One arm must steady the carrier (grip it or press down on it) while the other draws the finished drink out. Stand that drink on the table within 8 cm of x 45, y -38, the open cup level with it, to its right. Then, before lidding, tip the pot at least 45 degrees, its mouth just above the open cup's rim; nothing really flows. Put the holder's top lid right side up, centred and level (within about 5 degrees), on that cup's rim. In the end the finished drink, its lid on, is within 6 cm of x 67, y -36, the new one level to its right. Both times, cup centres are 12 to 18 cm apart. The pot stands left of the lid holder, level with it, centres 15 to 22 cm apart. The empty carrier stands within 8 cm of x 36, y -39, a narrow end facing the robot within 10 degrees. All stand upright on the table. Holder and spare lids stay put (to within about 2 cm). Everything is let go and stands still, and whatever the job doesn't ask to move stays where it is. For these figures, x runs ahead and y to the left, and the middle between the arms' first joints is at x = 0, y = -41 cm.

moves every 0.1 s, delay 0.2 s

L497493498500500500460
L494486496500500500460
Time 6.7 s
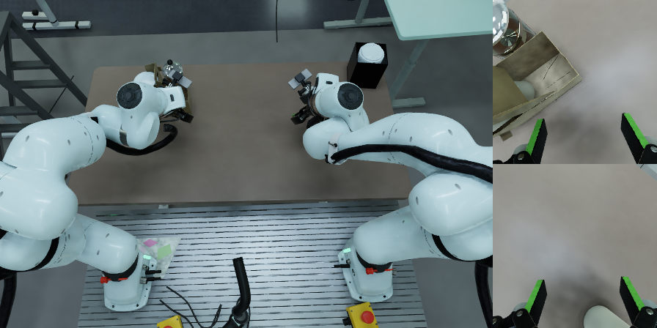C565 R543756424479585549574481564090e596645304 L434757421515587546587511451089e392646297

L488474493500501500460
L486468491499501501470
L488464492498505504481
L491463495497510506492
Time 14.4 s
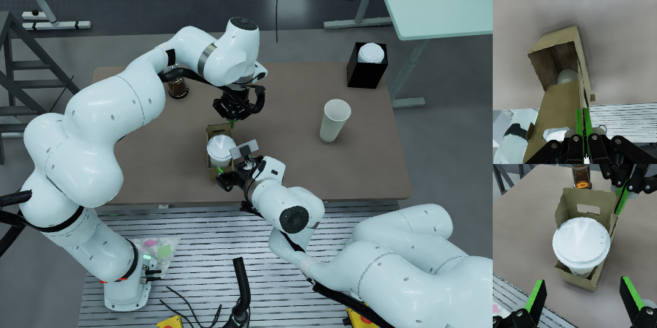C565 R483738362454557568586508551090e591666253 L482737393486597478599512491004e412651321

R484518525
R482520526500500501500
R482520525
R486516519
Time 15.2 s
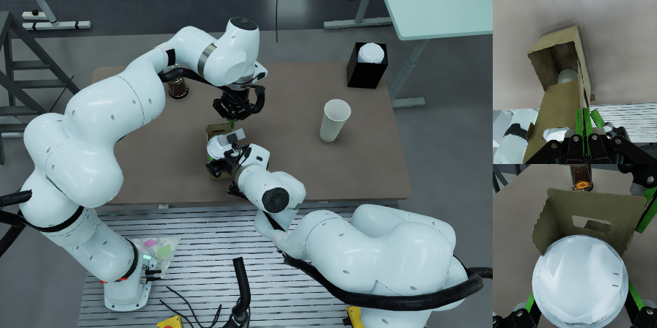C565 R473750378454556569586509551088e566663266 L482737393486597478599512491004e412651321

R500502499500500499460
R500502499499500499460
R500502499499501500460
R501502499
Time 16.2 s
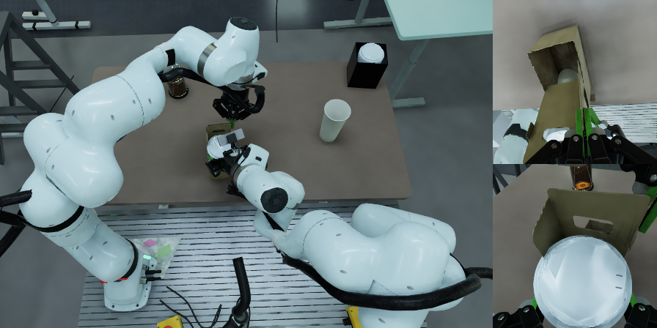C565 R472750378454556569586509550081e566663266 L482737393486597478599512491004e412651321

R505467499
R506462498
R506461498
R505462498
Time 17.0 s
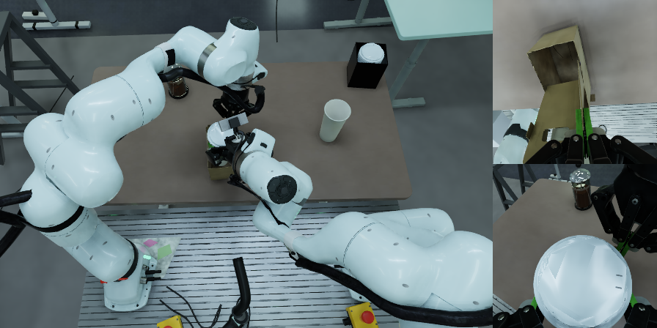C565 R476726376454557568586509550081e584660262 L482737393486597478599512491004e412651321

R501495501
R501498501
R500497501
R500497501
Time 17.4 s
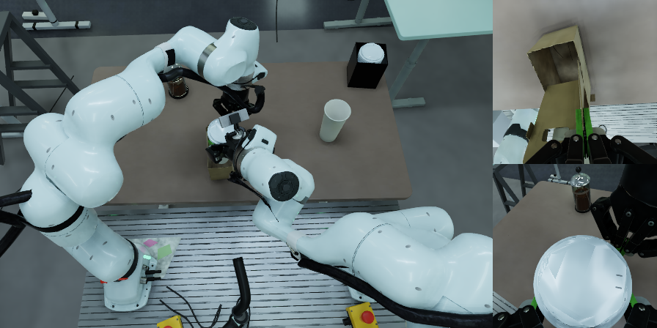C565 R476722375454557568586509550081e587660261 L482737393486597478599512491004e412651321

R500497501
R500498501
hold
hold
hold
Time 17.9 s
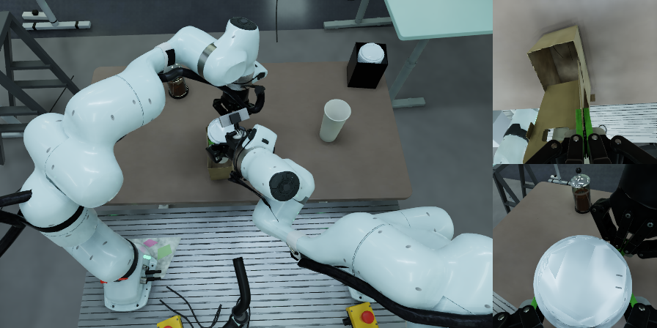C565 R476722375454556568586509550081e588660261 L482737393486597478599512491004e412651321

R511499502500497499490
R522499503500494499490
R540500503500491499490
R549501503500488498490
R556501504499487498490
R556500504499486498490
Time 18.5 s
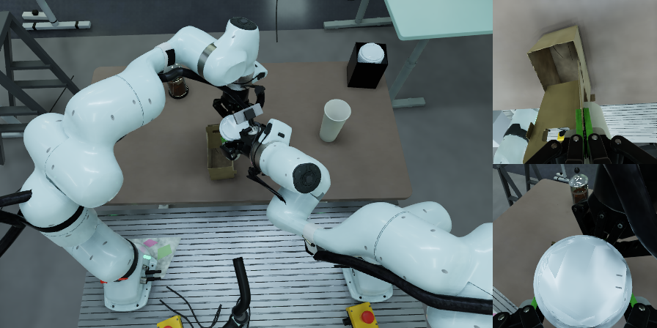C565 R488721378449557565581507558081e600657266 L482737393486597478599512491004e412651321

R548504513499485498490
R541509520499484498490e562505543
R523517536499481497490e542495570 L500501501500500500540
R512522546500480497490e532495586 L500501501500500500540
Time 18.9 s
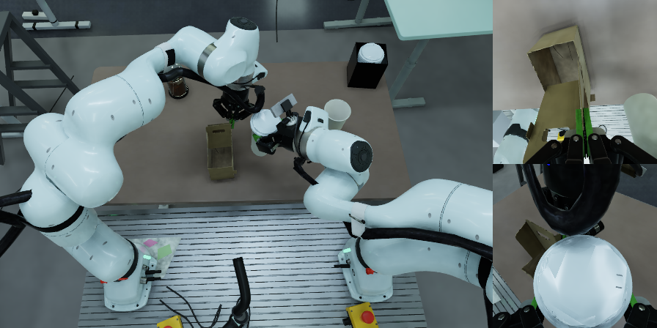C565 R508721383440558554569505572081e625656278 L482737393486597478599512491004e412651321

R502528556500478497490e524498600 L500498501500500500538
R501532564500477496490e521508604 L501492502500500500527
R495536563500477496490e513514601 L502479504500500500517
R489540562500478496490e504518597 L503470506500500500507
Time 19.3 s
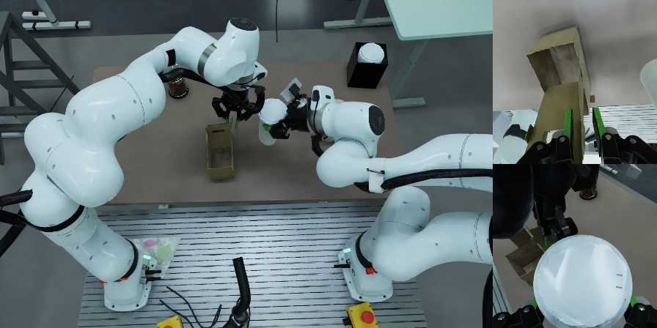C565 R512727397431560540552503585081e636656304 L482737394487597478599512491032e412651321

R476540554500481496490e487515590 L499464511
R465537544500485497490e475513579 L493464515
R460530533500490498490e468510563 L480474522499501501540
R463522523500493498490 L471482525499501501540
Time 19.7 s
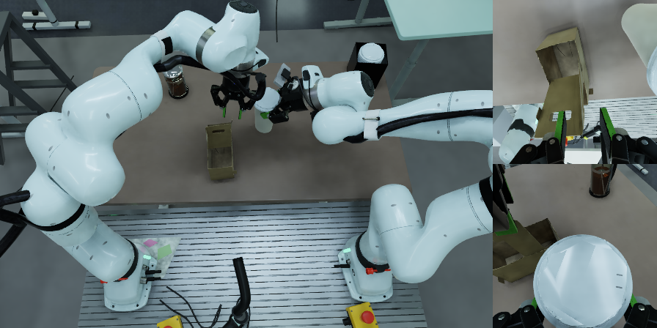C565 R506739415426563523530501595081e636661333 L482725397487597479599511492045e412652322

R477517515501496499490 L464494526500500500540
R484517511 L463497525500500500531
R491513506 L470499518500500500521
R494509503 L478499513500500500510
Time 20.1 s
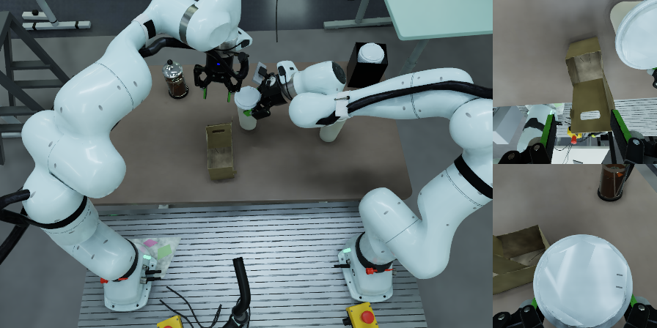C565 R493748422425564516521501598081e625664351 L469719407487597478599511491074e410652324

R498502503 L491499505
R500501502 L497498501
L501498499
L500498499
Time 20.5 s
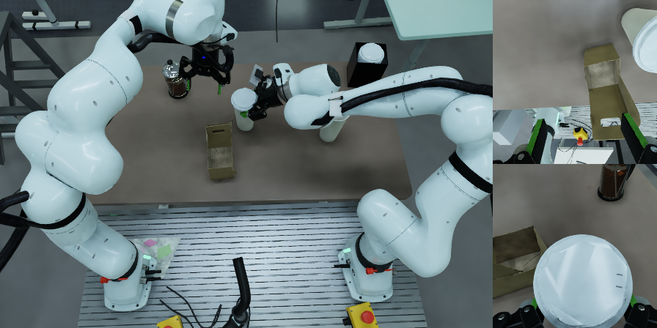C565 R490751423425564516521501598081e622666354 L461719412487597478599511492089e408652325

hold
hold
hold
hold
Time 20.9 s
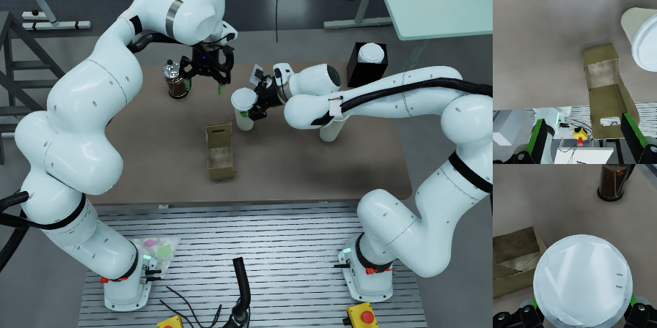C565 R490751423425564516521500598081e622666354 L461719412487597478599511491089e408652325

hold
R500501500500499499514 L496503505503499500500
R501501500500499499509 L493507509507498500500
R504499500500500500509 L487513516512497499500
R506496499 L483516519514496499500
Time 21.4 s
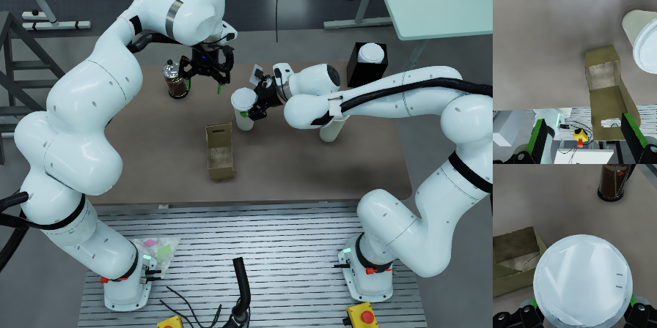C565 R490751424425564515520500598083e623666354 L461719413487597481599512493089e408651324

R517489494 L481518523516495499500
R527484491 L481519524516495499500
R541479488 L481519524517495499500
R545476486 L480519523517495499500
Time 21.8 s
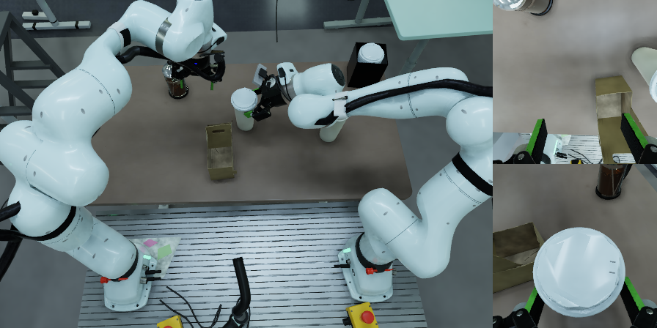C565 R495750423425564516521500598090e627666351 L454725421487599501599513502089e403648317

R550474485 L481518523517495499500
R551473485 L481518523517495499500
R554476485 L480518525517495499500
R556479486 L480518524517495499500
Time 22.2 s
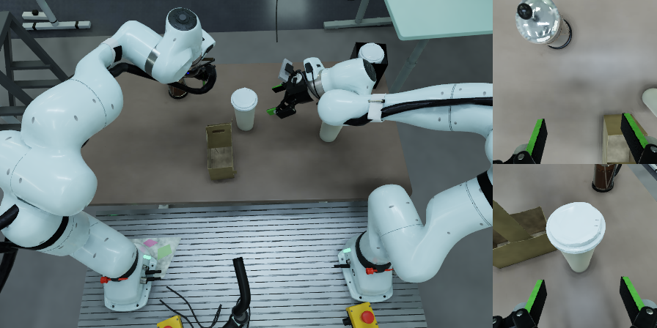C565 R515740420425564516521500598090e643666334 L445733431486596524599511513089e399647311

R559487486500501499500 L481518524517495499500
R559492486 L481517524517495499500
R559497485500502499500 L481518524517495499500
R559498486500502500500 L481518525516495499500
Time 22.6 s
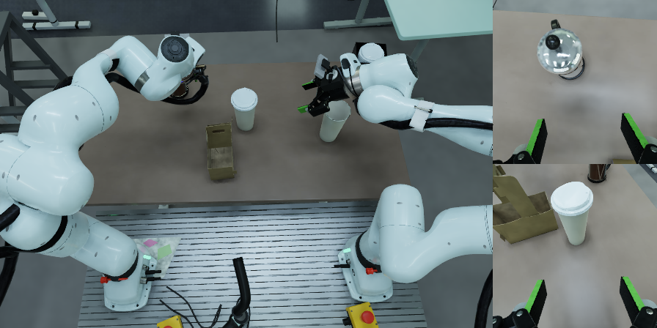C565 R540733416425564517522500597090e657672313 L437740441484587546597506522089e397647311

R558501486500502500500 L486518523513497500500
R555504487500502499500 L489516522510498500500
R545513490 L494512516505498499500
R536520492 L495510512
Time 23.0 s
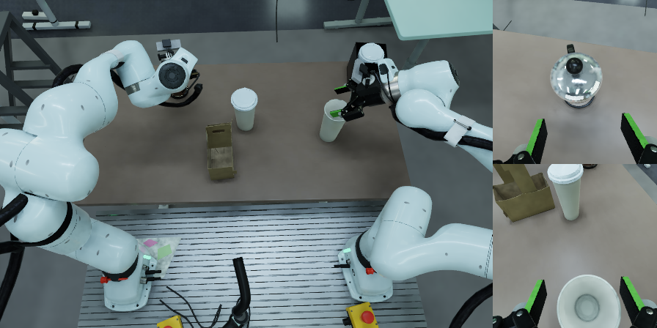C565 R565733412426564520526500597090e663681293 L429748450481576562596501529089e398648316

R521521495 L498504506
R513517497 L499501503
R504509498
R502503499
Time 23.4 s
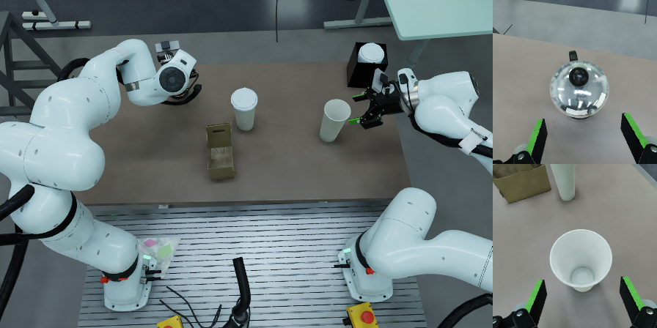C565 R578741410426564520526500597090e664685284 L428751454480575563595500530089e399649321

hold
hold
hold
hold
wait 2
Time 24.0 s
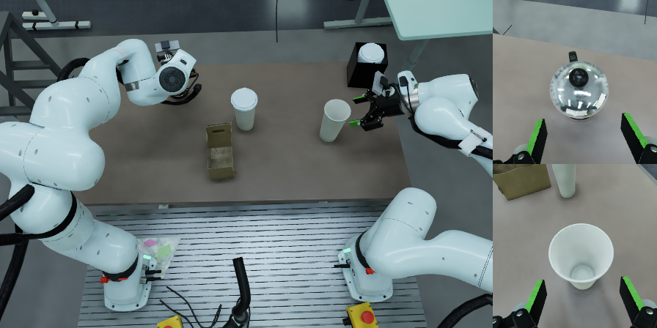C565 R579743410426564520526500597090e664686284 L428751454480575563595500530089e399649321

hold
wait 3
R495505502 L499506505
R489510504 L497511510
R480518508 L495520519
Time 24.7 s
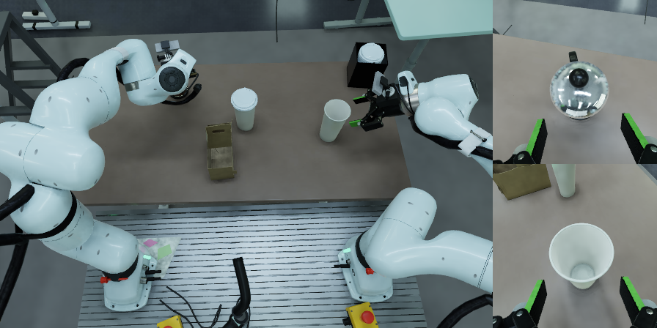C565 R579743410426565520526500597090e664685284 L428751454480575563595500530089e399650322

R475522510 L494524523
R479519508 L495521521
R485514507 L497516515
R495506503500501501460 L499505507501500501460
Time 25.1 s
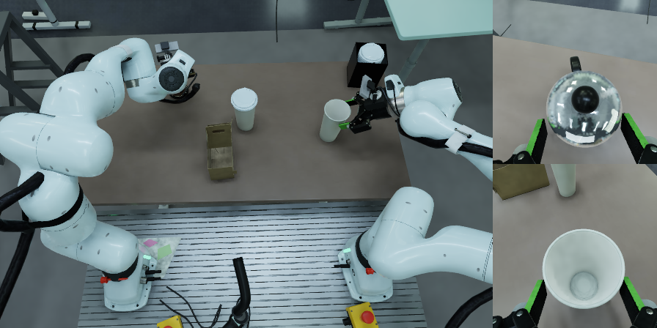C565 R571750412426565520526500597090e664683291 L425759461480575563595500530089e400652330

R499503501500501501460 L500501502501500500460
R500500500500501500460 L500499500500500500460
R499500500500500500460 L500500500500500500460
R499500500500500500460 L500500500500500500460
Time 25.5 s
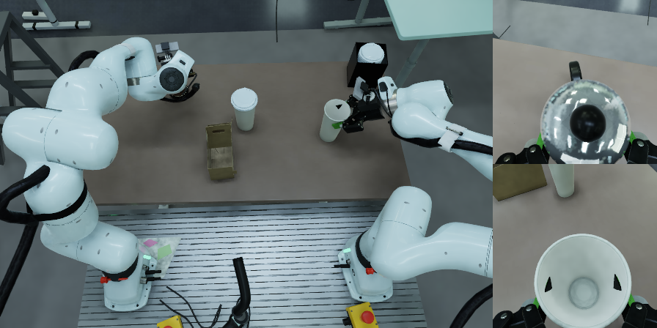C565 R568752413426565520527501596078e664682295 L424762464480574564595500530073e401654334

R500500501500500500460 L500500500500500500460
L500500500500500500460
R498496501 L503495500
R496491502 L505490500500502500490
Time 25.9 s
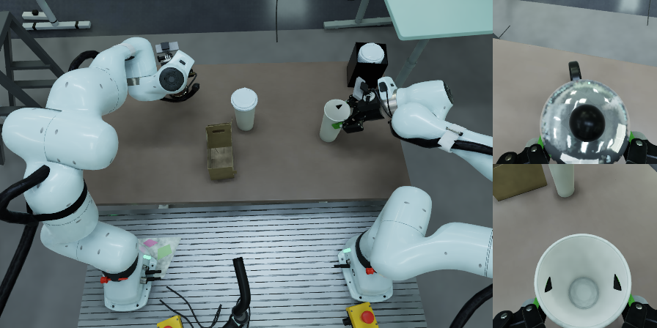C565 R568752413426565520527500596078e664681295 L424762464480574564595500530073e401654334

R488488505500498500490 L519486500500507500490
R481488506500496501490 L530484500500511500490
R470493510500494501490 L545491500500516500490
R466497513500493500490 L553495502500520500490
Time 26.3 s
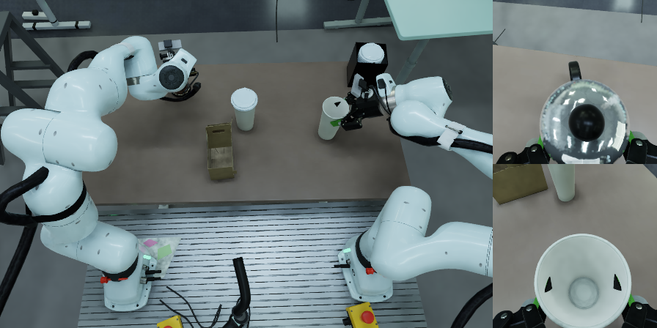C565 R565749414426564519525500597078e664681298 L429759464485575565597500523073e402654333

R462500516499492500490 L559498503500522499490
R461500517499492500490 L557499504500522499490
R461500516500492500490 L557497503501523499490
R462501515500492500490 L556497503501523499490
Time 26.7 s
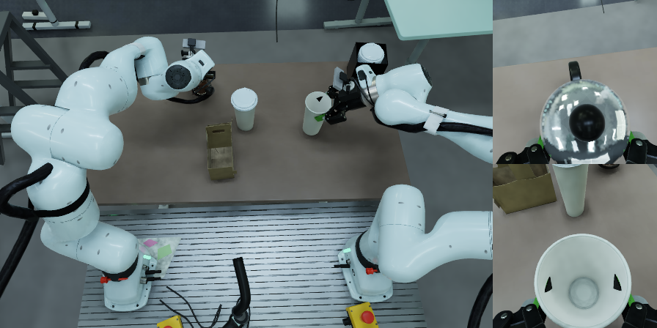C565 R550748418424565511514500599078e662679314 L452758464505575566600500493073e404656336

R466503514500492501490 L554497502500524499490
R470505514500493501490 L553497502500525499490
R479508509500495500490 L550497501500527499490
R486509506 L549497500499528499490
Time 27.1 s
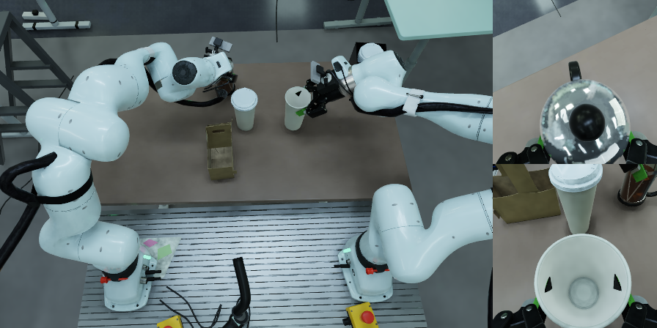C565 R534748423423564502503500600078e657678332 L475758465527575561591501458073e403662345

R495509503 L549497499499528499490
R498508502 L550494500499528498490
R500504501 L548496499499526498490
L544497499499524499490
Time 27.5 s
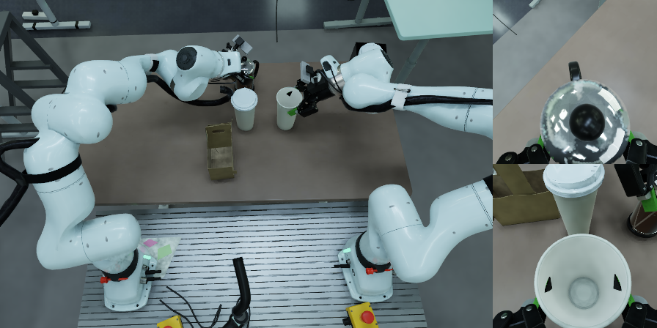C565 R529752425424565500500500600078e654678340 L495759465549575545566501425073e392674359

L532500500500517499490
L524502501499511499490
L512503502500505499490
L505503501
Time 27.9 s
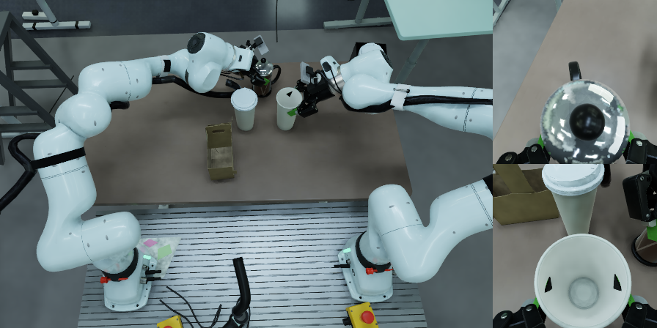C565 R529752425424565500500500600078e654678340 L510761464560575527541500409073e388690370

L500503500
L500503500
L500503500
L500503500
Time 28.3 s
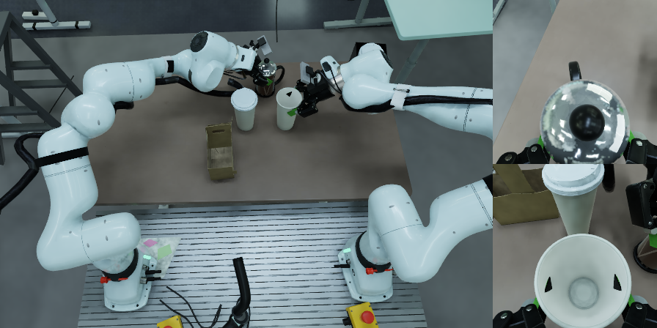C565 R529752425424565500500500600078e654679340 L513762465562574525538500407073e389693372

L500503500
L500502500
L500503500
L500503500
R500500500500499500514 L500502500500500500517
R500500500500499500512 L499502500500500500517
R504499500499500500512 L498501500500500500517
R507496499499500500505 L498498500500500499510
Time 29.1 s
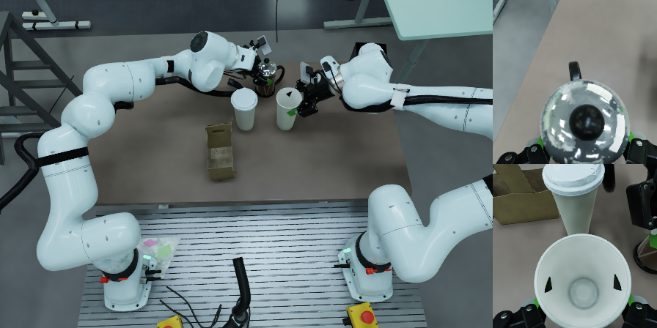C565 R529753425424564499499500600081e654679340 L513762465562575525538500407076e389693372

R520488498 L491489496
R530482497 L483483493
R538479502 L471474489
R537480506500499499500 L466469486
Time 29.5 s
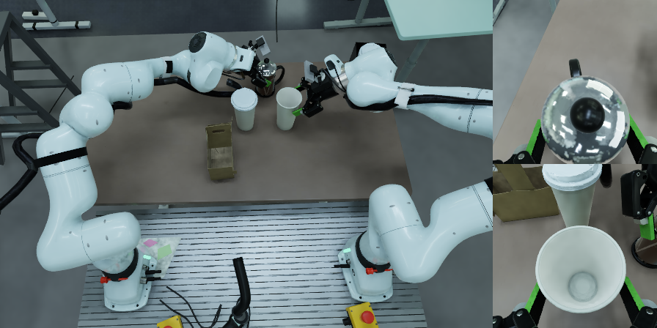C565 R534751425424565499499501600090e655679338 L511761464562574526538500408089e387691371

R524486525500499497500 L461467484
R513490539500498495500 L459468485
R499497555499498493500 L455470487
R495499561499498492500 L452470488
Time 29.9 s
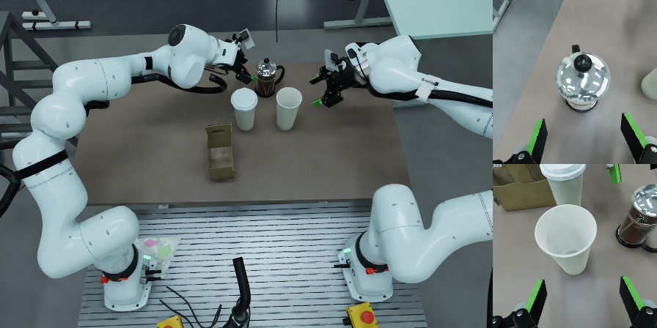C565 R548744433425566499499500600090e657679333 L496748459562574526538500408089e375682363

R487500555499498493500 L453473486499502499500
R482501544499498495500 L456477484499504499500
R471503530 L472486476500510496500
R463503522 L483492470500515494500
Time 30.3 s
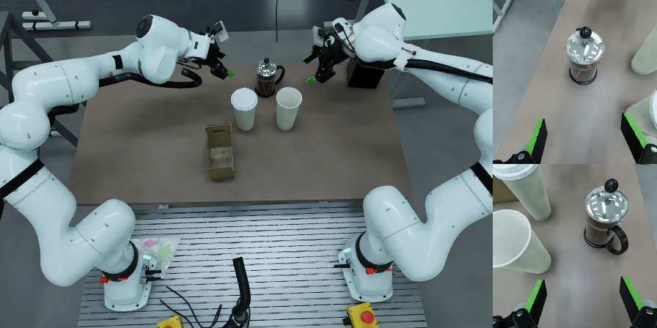C565 R543744455432573497496500600090e644678352 L477737454562574525537500407089e359677353

R460506514 L496499463500520491500
R463509513 L500502462500523491500
R473510508 L503502462500522491500
R481509506 L502502465500521492500
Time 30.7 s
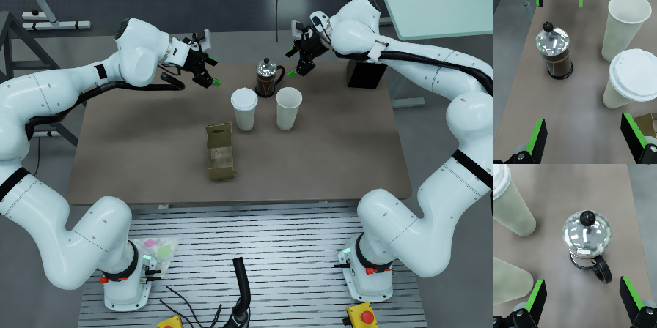C565 R527747463433574497495500600090e633681363 L472735441573568509514499401089e345685349

R493503502 L500499473500516493500
L499498480500512495500
R502496500 L499498491501505498500
R501497499 L499497496
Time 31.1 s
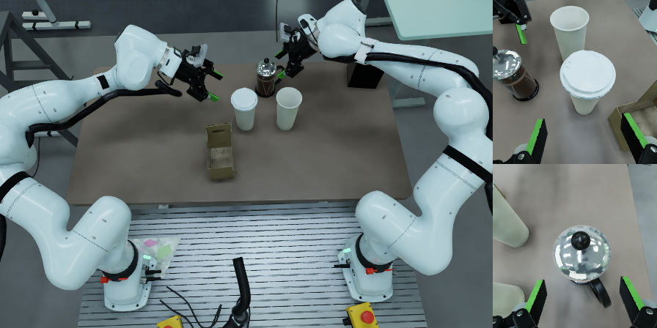C565 R520751465433574497495500600090e629683368 L473737428579560489486499401089e338698351

R500497499 L499496500
R500498499 L498497500
L499497500
L499497500
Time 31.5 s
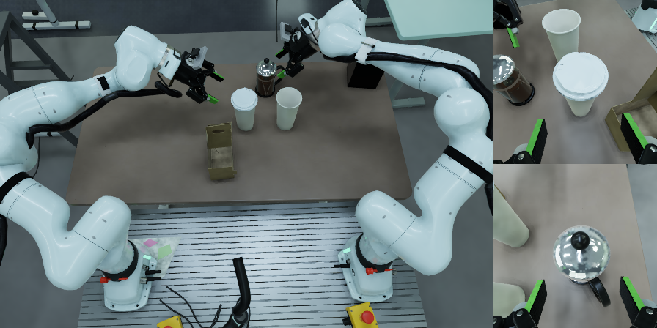C565 R520750465433574497496500600090e629683368 L474737427580559487484500401089e337700351

hold
hold
hold
hold
